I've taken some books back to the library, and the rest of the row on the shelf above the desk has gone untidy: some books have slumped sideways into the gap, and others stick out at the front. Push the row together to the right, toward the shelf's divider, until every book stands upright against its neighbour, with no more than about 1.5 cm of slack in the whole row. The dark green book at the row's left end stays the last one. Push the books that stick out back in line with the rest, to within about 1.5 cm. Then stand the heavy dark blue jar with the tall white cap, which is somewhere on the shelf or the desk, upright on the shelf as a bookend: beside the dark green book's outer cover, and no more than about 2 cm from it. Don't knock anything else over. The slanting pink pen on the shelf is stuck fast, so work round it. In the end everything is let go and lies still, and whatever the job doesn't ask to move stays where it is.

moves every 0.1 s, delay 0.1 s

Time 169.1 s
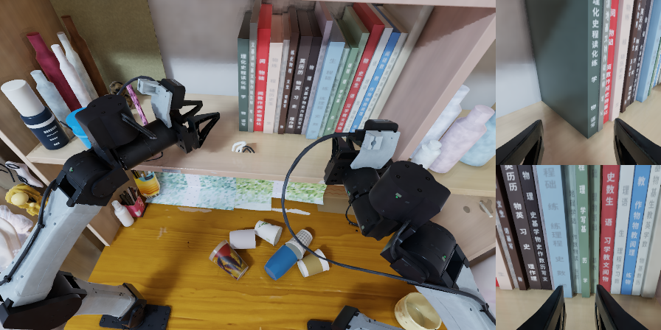C548 R548580342492494600600503508025 L479575357571495570570500429057

R489500474503486497500 L448498484500483498500
R489500474503486497500 L447501486499482499500
R489499474503486497500 L447505487498482499500
R494499480503490497500 L445508489497481500500
R498500487502494497500 L444510491496479500500
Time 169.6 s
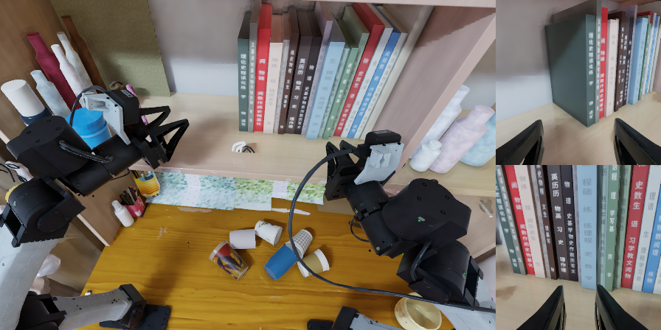C548 R543579335477491597597502524025 L466570343567486573574501432057

R502501491501497497500 L444509493496478500500
R501501492501498498500 L440510499496474500505
R501501493501498498500 L437511505496470501505
R501501493501498498500 L444513510495471501500
R504501494 L443513512495469501500
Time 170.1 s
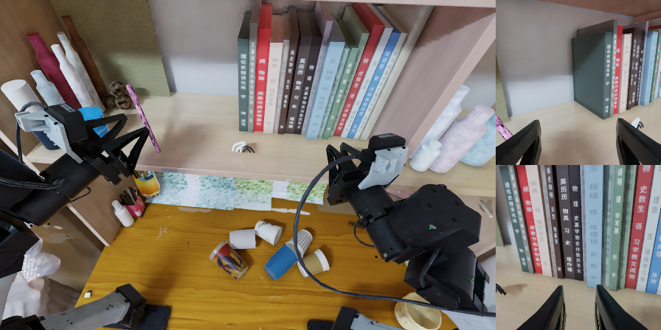C548 R543579333475491596597501526025 L449568336554482583584500446061

R504501495 L439511512496466500500
R503501497 L433510511496463500500
L431509508497462500500
R499502501 L432509505497462500505
R499502501 L435508501497464500505
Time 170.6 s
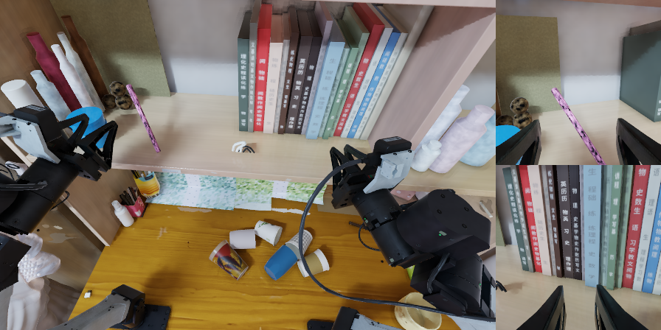C548 R545578332474490596596501526025 L431568339524481595597499476062

L438508498497465500500
L439508495497465499500
L457508494497475499500
L459508492497476499500
L460508491497476499500
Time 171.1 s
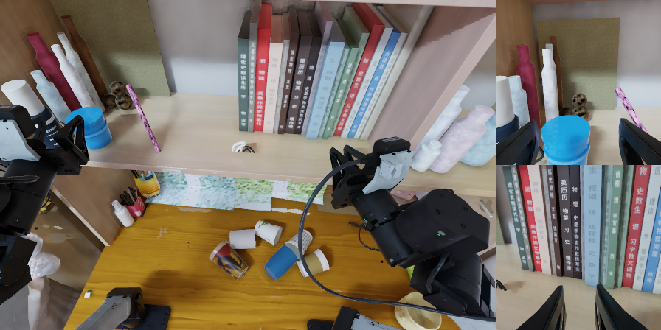C548 R545579332474490596596500526025 L417568339496481598600500504065

L458508491498475499500
L465508491498479498500
L466507491498480498500
L469505491498481498500
L470505491498482499500
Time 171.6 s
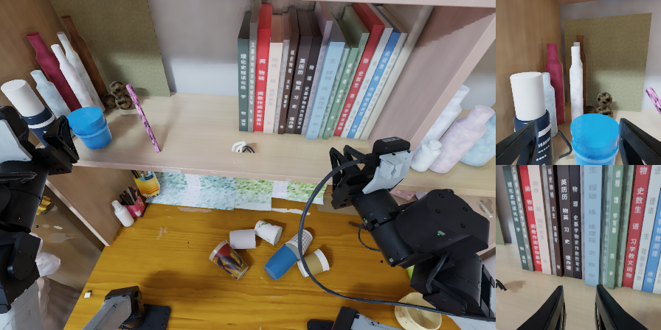C548 R544579332474490596596500526025 L409568338480481596598500520065

L472505492499483498500
L471505491499482498500
L473505492499483498500
L471505491499482498500
L472505492499483498500
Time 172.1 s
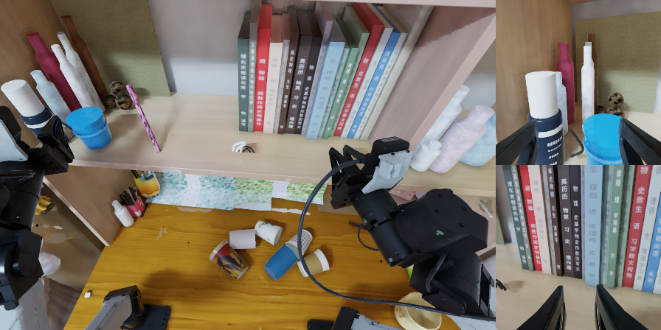C548 R544579332474490596596500526025 L407569338476481595597500525065

L474504492499484498500
L478504493499486498500
L479504493499487498500
L479504493499487498500
L479504493499487498500
